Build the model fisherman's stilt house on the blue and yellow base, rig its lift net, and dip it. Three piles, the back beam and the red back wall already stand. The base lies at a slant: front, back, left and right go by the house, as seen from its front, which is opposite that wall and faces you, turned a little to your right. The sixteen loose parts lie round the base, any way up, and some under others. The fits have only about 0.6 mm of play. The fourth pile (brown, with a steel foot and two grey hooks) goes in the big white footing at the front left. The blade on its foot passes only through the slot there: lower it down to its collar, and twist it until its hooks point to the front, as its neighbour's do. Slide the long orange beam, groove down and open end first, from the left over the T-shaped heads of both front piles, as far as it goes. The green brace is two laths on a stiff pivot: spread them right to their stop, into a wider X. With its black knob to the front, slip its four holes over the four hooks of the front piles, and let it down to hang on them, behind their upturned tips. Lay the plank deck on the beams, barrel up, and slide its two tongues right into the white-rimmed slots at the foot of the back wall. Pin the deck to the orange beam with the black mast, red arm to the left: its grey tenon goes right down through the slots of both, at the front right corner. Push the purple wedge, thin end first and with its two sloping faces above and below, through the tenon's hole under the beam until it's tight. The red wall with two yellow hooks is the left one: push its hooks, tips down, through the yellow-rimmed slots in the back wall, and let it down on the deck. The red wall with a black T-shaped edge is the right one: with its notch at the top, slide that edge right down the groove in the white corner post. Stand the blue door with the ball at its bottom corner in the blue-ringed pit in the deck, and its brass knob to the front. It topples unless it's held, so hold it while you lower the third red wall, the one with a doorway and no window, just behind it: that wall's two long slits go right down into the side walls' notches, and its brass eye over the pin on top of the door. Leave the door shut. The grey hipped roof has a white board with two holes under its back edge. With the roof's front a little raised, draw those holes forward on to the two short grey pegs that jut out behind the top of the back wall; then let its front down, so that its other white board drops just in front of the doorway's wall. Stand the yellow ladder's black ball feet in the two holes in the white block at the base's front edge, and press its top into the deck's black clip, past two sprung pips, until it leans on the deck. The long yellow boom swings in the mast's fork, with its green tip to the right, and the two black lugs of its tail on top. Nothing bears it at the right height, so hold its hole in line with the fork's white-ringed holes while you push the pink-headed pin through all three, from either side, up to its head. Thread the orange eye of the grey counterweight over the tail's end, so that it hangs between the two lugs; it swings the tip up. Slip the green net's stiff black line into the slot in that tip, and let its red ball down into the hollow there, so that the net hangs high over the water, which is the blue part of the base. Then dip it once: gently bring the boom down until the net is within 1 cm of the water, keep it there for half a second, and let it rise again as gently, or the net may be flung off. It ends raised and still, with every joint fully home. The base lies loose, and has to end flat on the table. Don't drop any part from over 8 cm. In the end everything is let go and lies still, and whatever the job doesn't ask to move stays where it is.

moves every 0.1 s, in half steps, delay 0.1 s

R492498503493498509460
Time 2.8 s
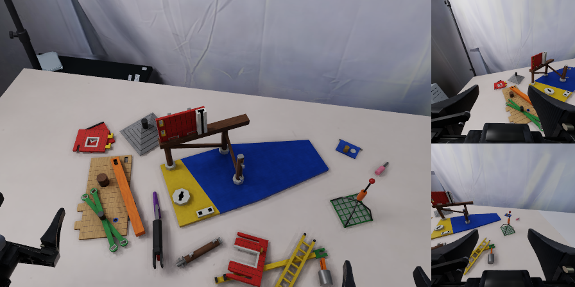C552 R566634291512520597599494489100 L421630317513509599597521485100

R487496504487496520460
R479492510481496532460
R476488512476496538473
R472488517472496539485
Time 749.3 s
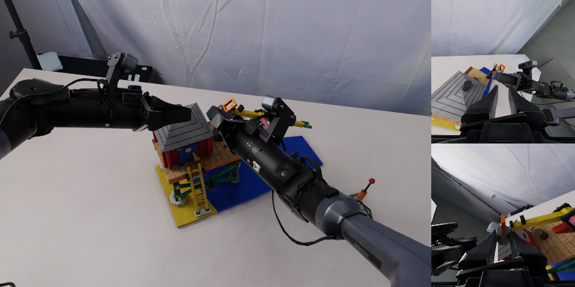C552 R500617358443512581554580526024 L489606348588536529546443432021

R506528501506500477490
R509528503506502475490
R509528503506502473490
R509530503506502473490
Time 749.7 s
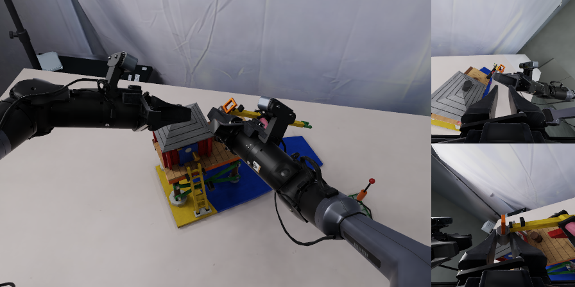C552 R501618358444514582562573530024 L489606348588536529546443432021

R509528503506502475490
R509526505504502477490
R513528504499504484490
R517532505496504490490
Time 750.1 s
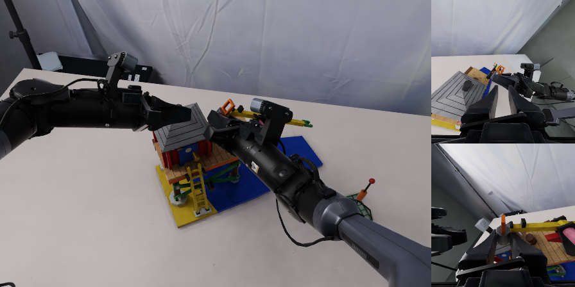C552 R501619358446516583571561535024 L489606348588536529546443432021

R519534507495504495490
R519532507493504497490
R519532507491504497490
R519534507491504497490
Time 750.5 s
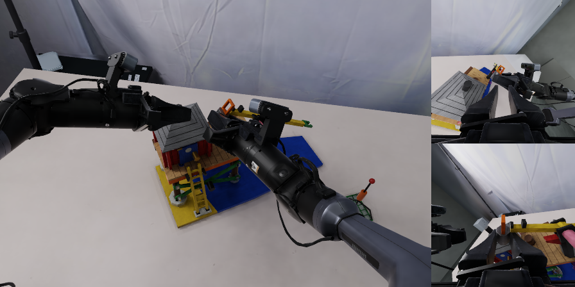C552 R501619358446516583573559536024 L489606348588536529546443432021

R517534507491504497490
R519534507491504497490
R519534507491504497490
R517532505491504497490
R515532506491504497490
R515528506491504497490
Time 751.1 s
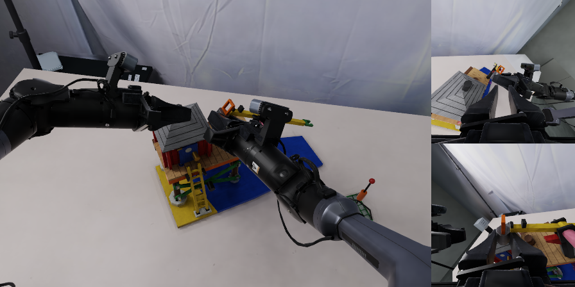C552 R501619358446515582572559537024 L489606348588536529546443432021

R517524505492504499490
R517520505494506499490
R517516507494506499490
R515512508496506499490
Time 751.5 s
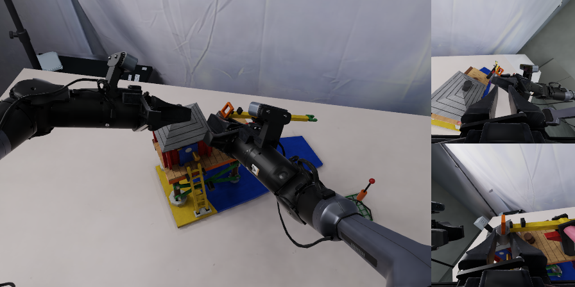C552 R500621358445517582572558537024 L489606348588536529546443432021

R515512508494506501490
R515512508494506499490
R515512508496506499490
R515512508496506499490
R515510508496506501490
R515512508494506501490
R515512508494506499490
R517510507496506499490
R515510508496506499490
R515510508496506501490
R511506506494506503490
R507500505493506505490
R507498503493506505490
R507496503493506507490
R505492503493504507490
R503488504495504507490
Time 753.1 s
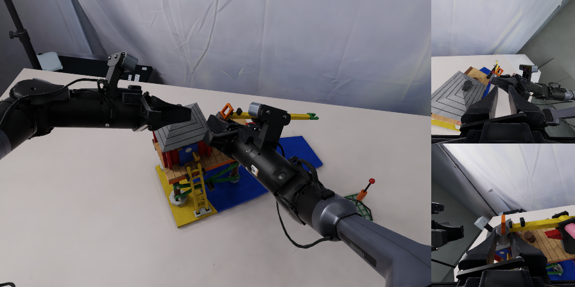C552 R500621358445517582571561535024 L489606348588536529546443432021

R503486504495504507490
R503482504497504507490
R501478504497504507490
R501476504499504506490
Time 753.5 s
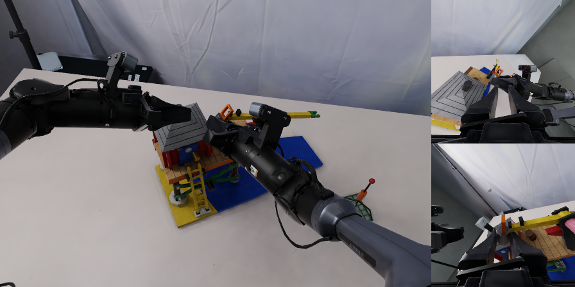C552 R500622358445518581569564533024 L489606348588536529546443432021

R500474502499504506490
R500472502499504508490
R500468502500504510490
R498464502502504510490
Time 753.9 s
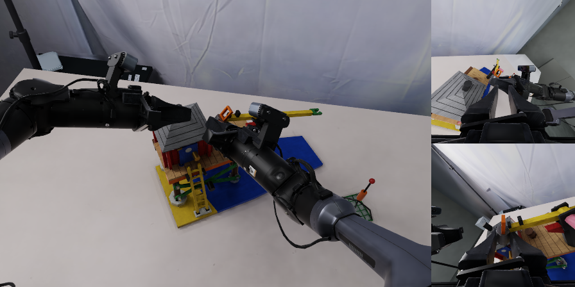C552 R500623358445520581569566530024 L489606348588536529546443432021

R498460502502502510490
R498458502502502512490
R498456502501502516490
R500454502501502520490
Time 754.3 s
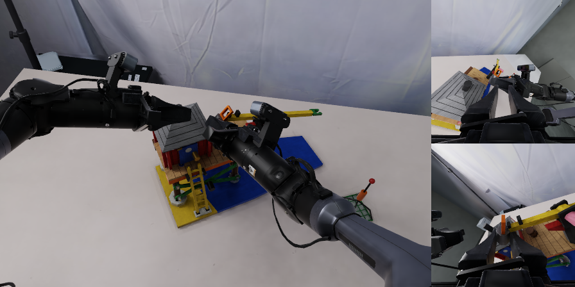C552 R500622358445521581566570527024 L489606348588536529546443432021

R500454502500500522490
R498452500500500524490
R498454500500500524490
R496454499500500524490
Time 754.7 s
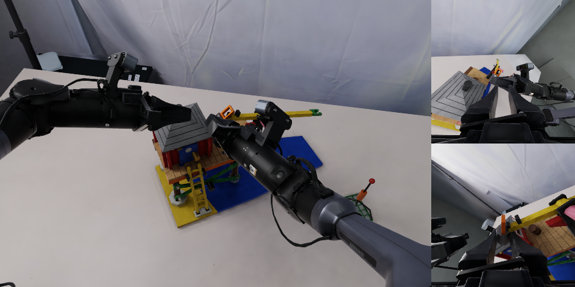C552 R500622358444519581558578522024 L489606348588536529546443432021

R496458499503500518490
R496460499506498511490
R496462499507498507490
R496462499509498505490
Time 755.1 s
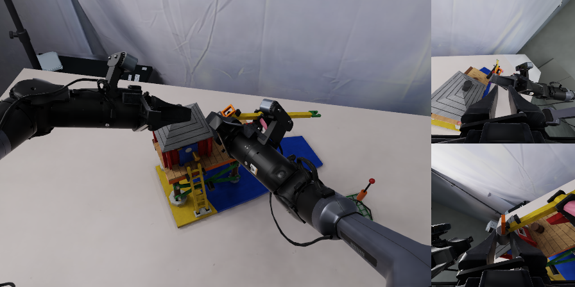C552 R500621358444518581553583518024 L489606348588536529546443432021

R496462499509498503490
R496462499511498502490
R496466499509498503490
R493474497506498501490
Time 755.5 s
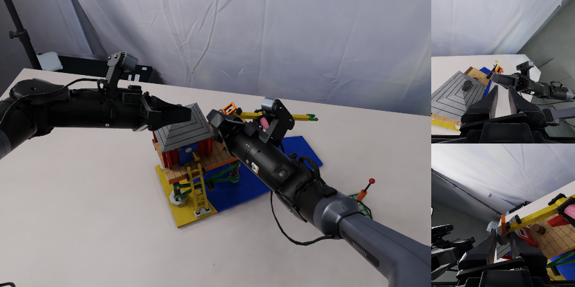C552 R500619358444516581552584519024 L489606348588536529546443432021

R491484495
R489492496
R487494494
R489494494
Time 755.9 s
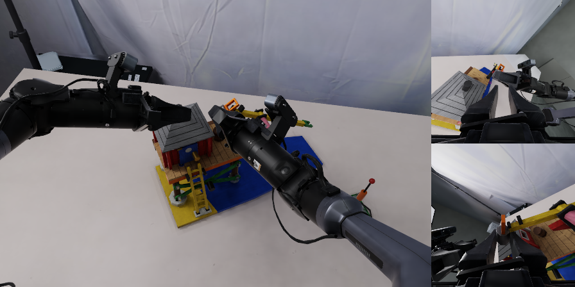C552 R501617359444515582551583520024 L489606348588536529546443432021

R489496494
R489494496
R489496496
R491496495
R493496497
R495496497
R496496499
R496496499
R498496498
R498496500
R500496500
R500496500
hold
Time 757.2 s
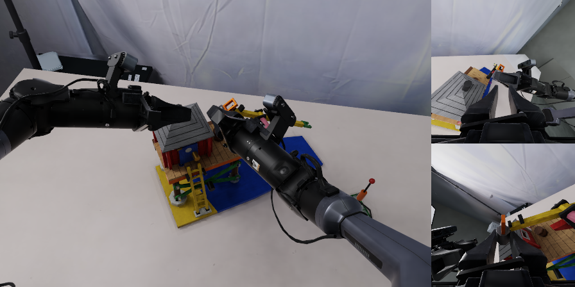C552 R500617358444515581551583520024 L489606348588536529546443432021

hold
hold
R500502498502500500490
R498506498504500497490
R502510500503500495490
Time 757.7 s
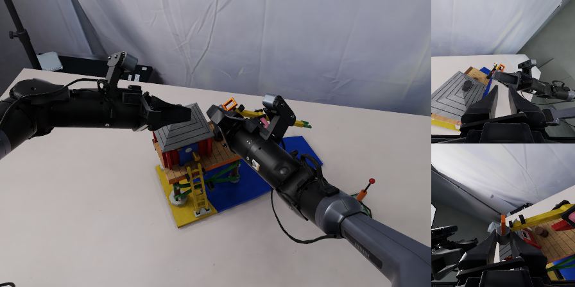C552 R500616358443514581552583522024 L489606348588536529546443432021

R506516499501502496490
R511522502
R513528504495502497490
R506530501
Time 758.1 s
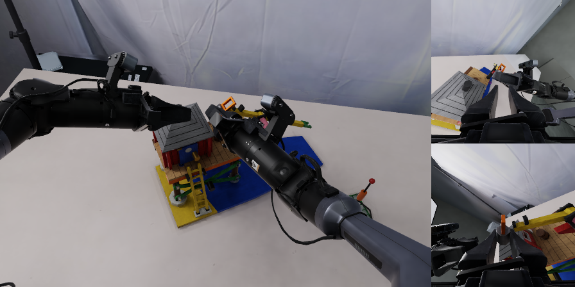C552 R500616358443512581553581525024 L489606348588536529546443432021

R502534500
R504532501497502494490
R505528503498502490490
R509528505502502486490
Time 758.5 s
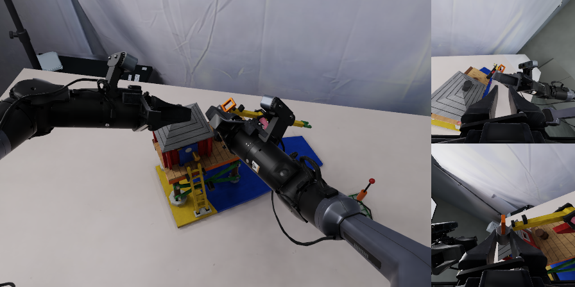C552 R500616358443512581554580526024 L489606348588536529546443432021

R509530505503504481490
R509532505502504477490
R511534504502506475490
R513536504502506475490
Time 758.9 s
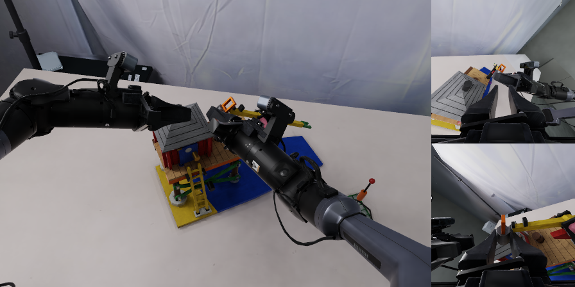C552 R500617358444513582562572531024 L489606348588536529546443432021

R511534504502504475490
R511532504500504478490
R513534504499504480490
R515532506498504486490
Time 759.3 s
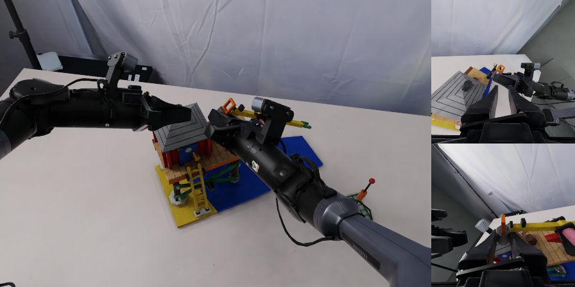C552 R501619359447516583571562534024 L489606348588536529546443432021

R517534507495504493490
R517534505493504497490
R517534505492504499490
R515532506492504499490
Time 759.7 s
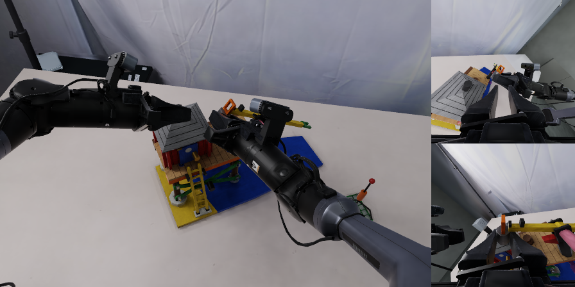C552 R502619359447517583573558535024 L489606348588536529546443432021

R511528504494504499490
R511526504494504499490
R509526503494502499490
R509526503492504499490
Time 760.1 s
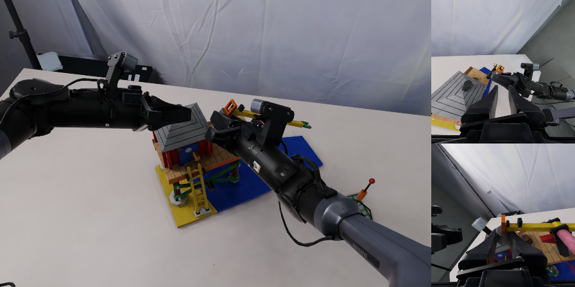C552 R502620359448517583574558535024 L489606348588536529546443432021

R509522503494504499490
R509518503494502501490
R509516503494502501490
R509516503494502499490
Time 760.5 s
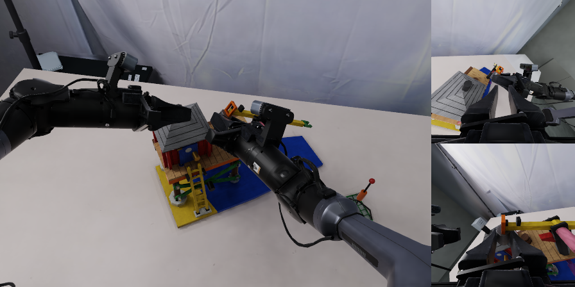C552 R502621359447518583574558534024 L489606348588536529546443432021

R509514503
R509512503
R509512503
R509510503
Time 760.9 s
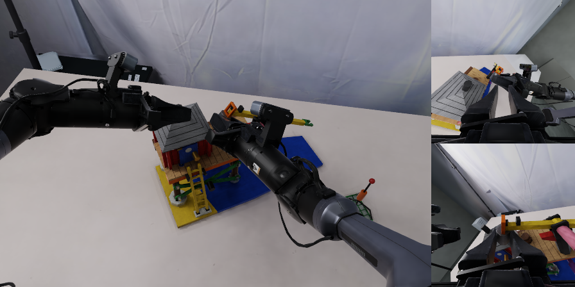C552 R502621359447518583573559534024 L489606348588536529546443432021

R509510503
R509508503
R507506503
R507506503
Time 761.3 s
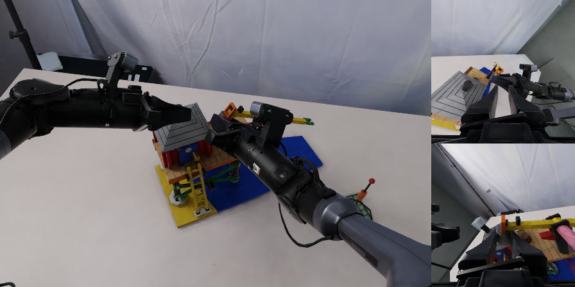C552 R502622359447519583574558534024 L489606348588536529546443432021

R507506503
R507506503
R507504503
R507504503
R504504501
R504502501
R504502501
R504502501
R504502501
hold
R504502501
R504502501
R504502501
R504502501
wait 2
R502500502497502507490
R500500500496502513490
R500498500493502517490
R500498500491502520490
R500498500491502520490
R498498500493500519490
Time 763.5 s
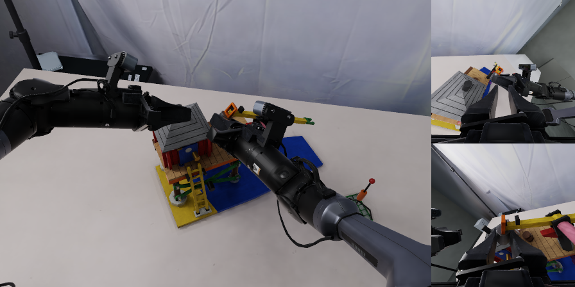C552 R502621359447518583570565531024 L489606348588536529546443432021

R498498498493500517490
R496498499493500517490
R495500497494500513490
R498502498497498509490
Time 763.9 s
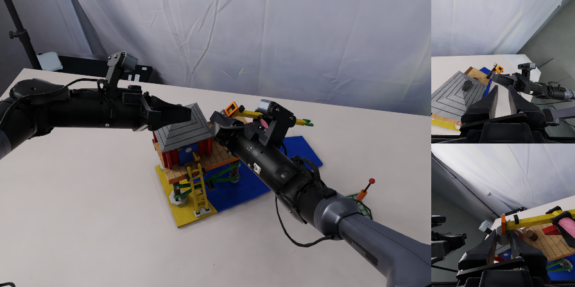C552 R502621359446516583563572528024 L489606348588536529546443432021

R498502498
R498502498
R498502498
R498504498
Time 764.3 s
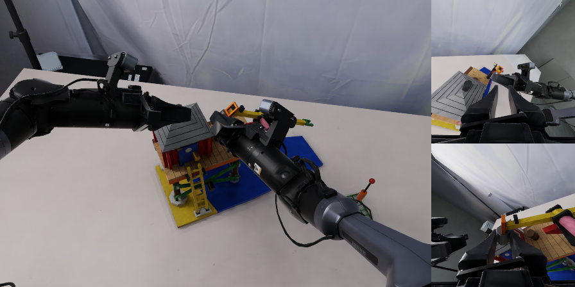C552 R502620359445515582562574527024 L489606348588536529546443432021

R498504498
hold
hold
hold
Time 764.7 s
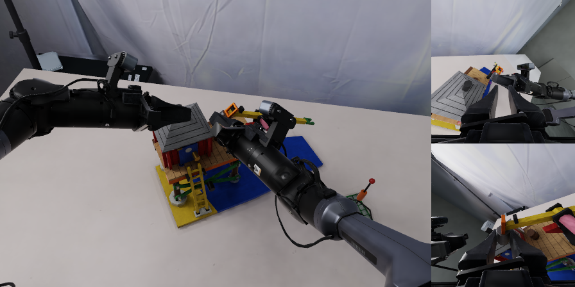C552 R502621359445515582561574528024 L489606348588536529546443432021

hold
R498496498
R493492497
R493492497
R491492497
R491496497
R489500496
R491498497
R491498497
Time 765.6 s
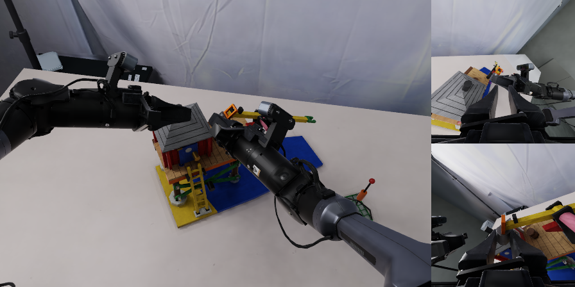C552 R501622358445516582561574527024 L489606348588536529546443432021

R493494497
R493492497
R496490499
R496488499
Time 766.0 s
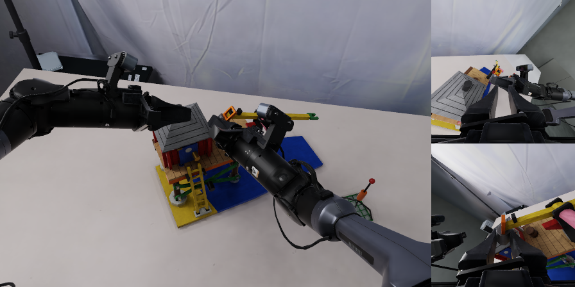C552 R501623358445517582562574526024 L489606348588536529546443432021

R496488499
R496490499
R496490499
R496490499
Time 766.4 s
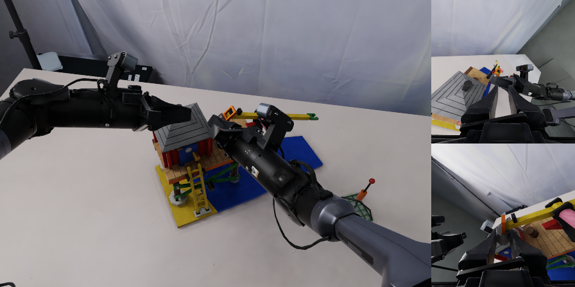C552 R501623358445517582561574526024 L489606348588536529546443432021

R496492499
R496492499
R496492499
R496492499
R496492499
R498494498
R498494498
R498494498
R498494498
R498494498
R498494498
R498496498
R498496498
R498496498
R498496500
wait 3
R498494498
R496492499
R496490499
R494492499
R494492499
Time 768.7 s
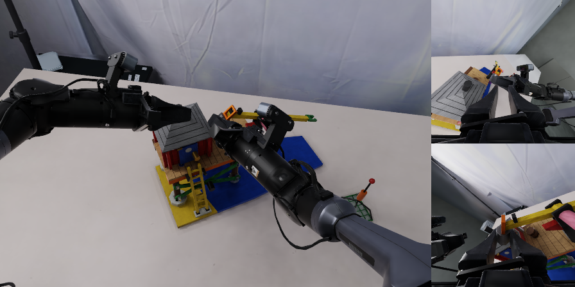C552 R501622358446516582561575526024 L489606348588536529546443432021

R494494499
R493494497
R493494497
R493494497
R493496497
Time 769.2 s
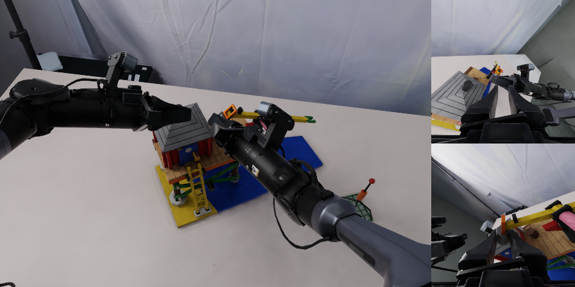C552 R501622358446516582562574526024 L489606348588536529546443432021

R493496497
R493496497
R494496499
R494496499
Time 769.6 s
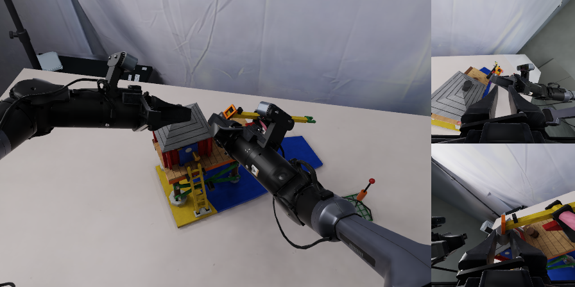C552 R501622358446517582562575525024 L489606348588536529546443432021

R496496499
R496498499
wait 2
R500500500505500493490
R500502500506500487490
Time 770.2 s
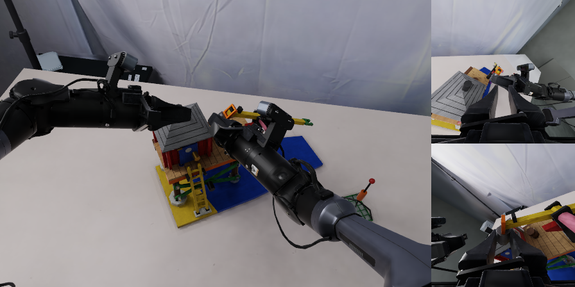C552 R501622358446517582562574525024 L489606348588536529546443432021

R502506500509500482490
R502508502509500478490
R504510501509500478490
R504512501507500479490
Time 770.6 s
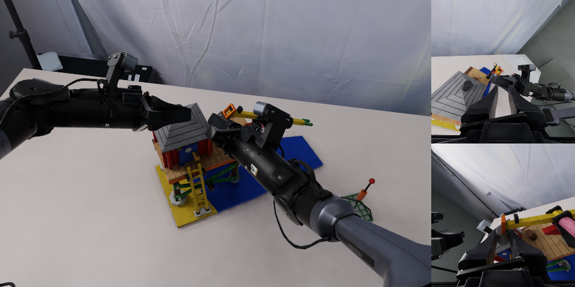C552 R501622359447517583568568529024 L489606348588536529546443432021

R504512501507500479490
R506512501506502477490
R509512503505502483490
R513514504502502489490
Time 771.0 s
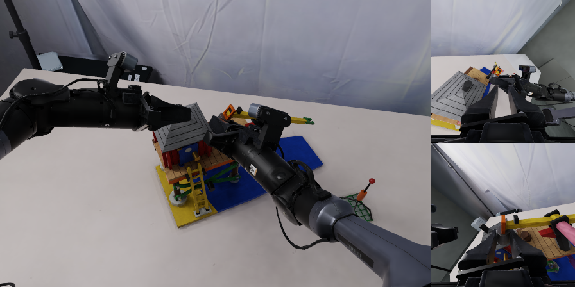C552 R502623359449520584575559532024 L489606348588536529546443432021

R511512504
R511514502
R513514504
R513516504
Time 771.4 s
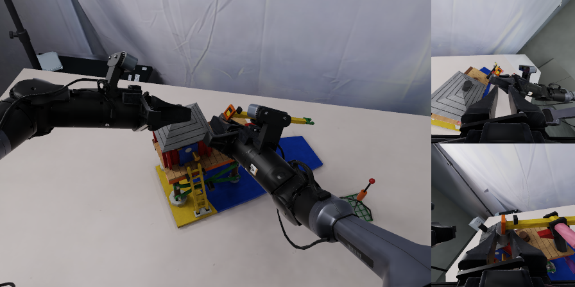C552 R502623359450520584576557532024 L489606348588536529546443432021

R511516502
R508518501
R506518499
R506518499
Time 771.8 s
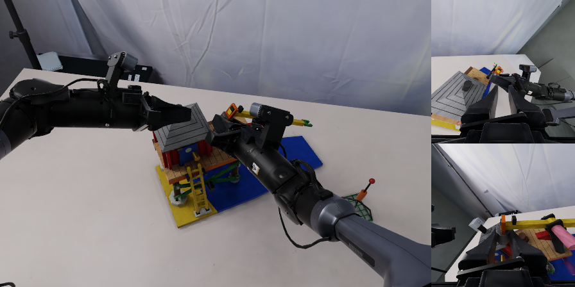C552 R503623359450519584576557532024 L489606348588536529546443432021

R506518499
R504518499
R502514502
R500508500
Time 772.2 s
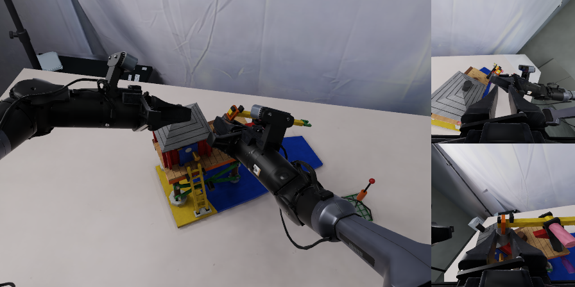C552 R504624359450520584576556532024 L489606348588536529546443432021

hold
hold
hold
R502502500503496491490
R502504502505494483490
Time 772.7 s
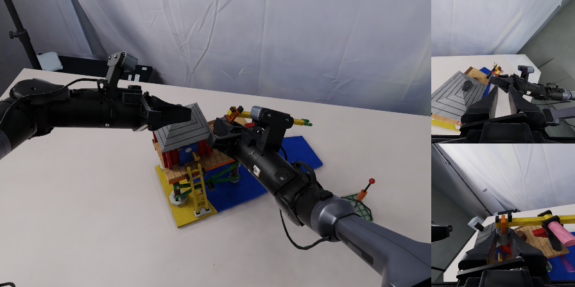C552 R504625359450521584576556532024 L489606348588536529546443432021

R498514500508496476490
R493524497510498474490
R494530499512500472490
R494536499512502472490
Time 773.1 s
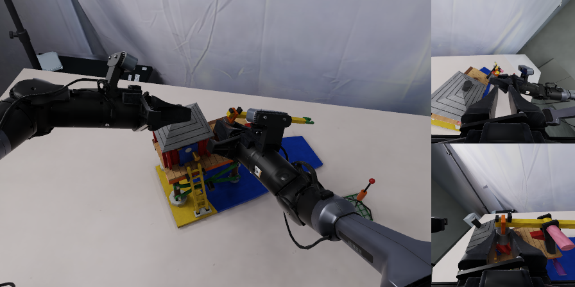C552 R504627359450522584582544536024 L489606348588536529546443432021

R496534499512502472490
R498532500512502472490
R500530500512502474490
R502530502512502474490
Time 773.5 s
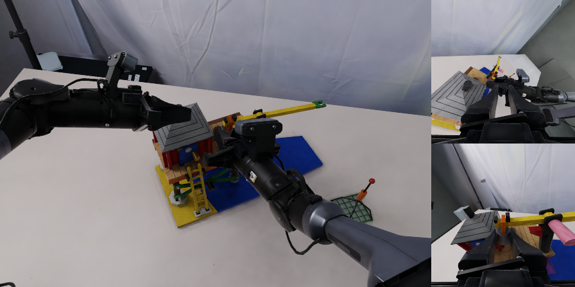C552 R504633359454525585588528539024 L489606348588536529546443432021

R500520500509502482490
R502518502508502485490
R502516502508500485490
R502518502508500485490
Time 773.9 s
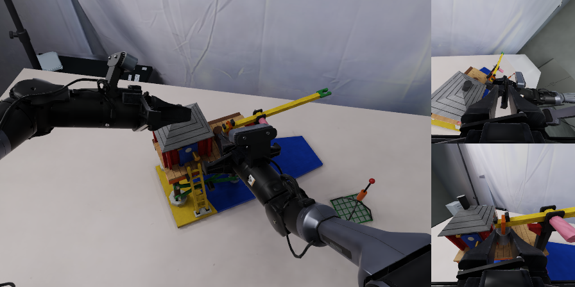C552 R505637360458525587591516540024 L489606348588536529546443432021

R500514500504500489490
R502514500504502489490
R502514500504502489490
R502516502506502487490
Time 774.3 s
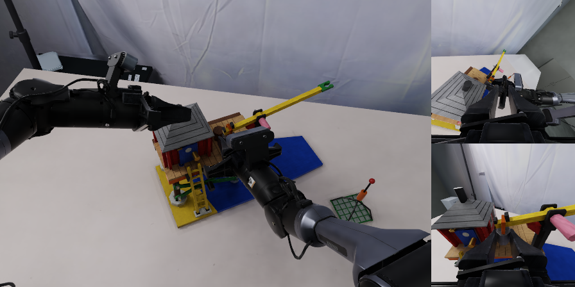C552 R505639360459525588591507540024 L489606348588536529546443432021

R502512500503502491490
R500506500
hold
R496502499
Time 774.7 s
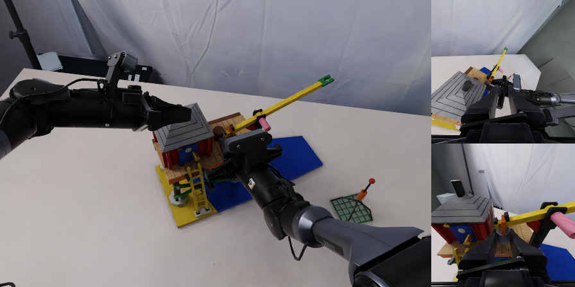C552 R506641360461526588592502540024 L489606348588536529546443432021

R496502499
R496502499
hold
hold
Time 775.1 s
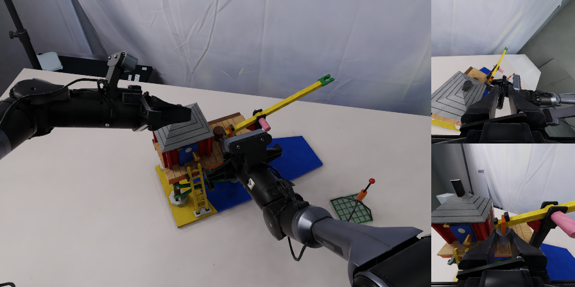C552 R506641360461526588592502540024 L489606348588536529546443432021

hold
hold
hold
R500498500500500500516
R500498498500500500516
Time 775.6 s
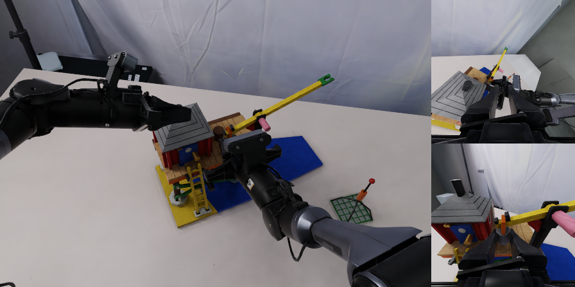C552 R506641360461526589592503539024 L489606348588536529546443432021

R500498498500500500512
hold
R512492476
R522484452
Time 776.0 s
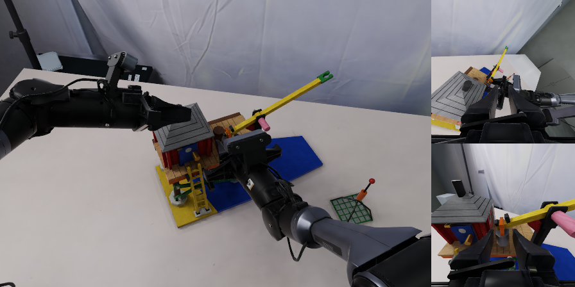C552 R506641360461526589592502539037 L489606348588536529546443432021

R544488450498508500500
R560494460498514502500
R577504477496524503500
R589512487494530501500
